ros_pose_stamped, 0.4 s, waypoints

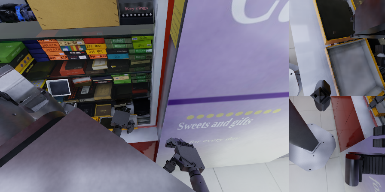R 287 46 167, -38 34 -86, -92 -8 38, 121, tips -60 -29 152, -101 -167 146, -76 -187 143, -6 -90 63. L 369 412 48, -4 -6 -100, 60 80 -7, 121, tips -60 51 145, -91 187 128, -70 212 122, -11 105 33. Base. Head 34 49. Camera 49 36 879, 54 37 -75, 57 -82 0
right_pose: {position: {x: 0.2867, y: 0.0457, z: 0.1671}, orientation: {x: 0.685, y: -0.678, z: -0.265, w: 0.014}}
right_gripper: {position: 0.1212}
right_thumb: {thumb_x: -0.0597, thumb_y: -0.0290, thumb_z: 0.1516}
right_index: {index_x: -0.1012, index_y: -0.1673, index_z: 0.1465}
right_middle: {middle_x: -0.0761, middle_y: -0.1866, middle_z: 0.1431}
right_ring: {ring_x: -0.0056, ring_y: -0.0899, ring_z: 0.0634}
left_pose: {position: {x: 0.3687, y: 0.4124, z: 0.0480}, orientation: {x: -0.315, y: -0.948, z: 0.035, w: 0.009}}
left_gripper: {position: 0.1208}
left_thumb: {thumb_x: -0.0603, thumb_y: 0.0507, thumb_z: 0.1455}
left_index: {index_x: -0.0915, index_y: 0.1867, index_z: 0.1277}
left_middle: {middle_x: -0.0695, middle_y: 0.2124, middle_z: 0.1224}
left_ring: {ring_x: -0.0109, ring_y: 0.1047, ring_z: 0.0326}
base: {forward: 0.0000, left: 0.0000, turn_left: 0.000}
head: {pan: 0.599, tilt: 0.851}

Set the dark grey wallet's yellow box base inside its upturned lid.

right_pose: {position: {x: 0.2868, y: 0.0459, z: 0.1672}, orientation: {x: 0.686, y: -0.678, z: -0.265, w: 0.014}}
right_gripper: {position: 0.1240}
right_thumb: {thumb_x: -0.0596, thumb_y: -0.0296, thumb_z: 0.1515}
right_middle: {middle_x: -0.0759, middle_y: -0.1863, middle_z: 0.1432}
right_ring: {ring_x: -0.0056, ring_y: -0.0900, ring_z: 0.0638}
left_pose: {position: {x: 0.3465, y: 0.4453, z: 0.0585}, orientation: {x: -0.318, y: -0.947, z: 0.034, w: -0.001}}
left_gripper: {position: 0.1243}
left_thumb: {thumb_x: -0.0603, thumb_y: 0.0512, thumb_z: 0.1453}
left_index: {index_x: -0.0916, index_y: 0.1869, index_z: 0.1277}
left_middle: {middle_x: -0.0697, middle_y: 0.2126, middle_z: 0.1223}
left_ring: {ring_x: -0.0111, ring_y: 0.1048, ring_z: 0.0322}
base: {forward: 0.0000, left: 0.0000, turn_left: -0.001}
head: {pan: 0.597, tilt: 0.851}
